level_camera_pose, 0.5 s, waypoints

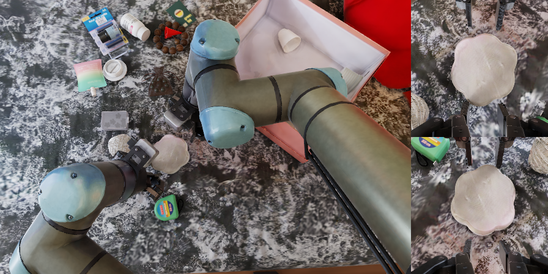R -33 670 187, -19 96 -21, -75 0 66, 37. L -123 670 85, 19 96 22, 75 0 -66, 38. Camera 702, 2 97 25, 100 -2 0
R492668297481596479425500566037 L469668271519596522575500434038

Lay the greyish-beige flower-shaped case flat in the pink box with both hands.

R489671294481596478425500566038 L472671274519596522575500434038
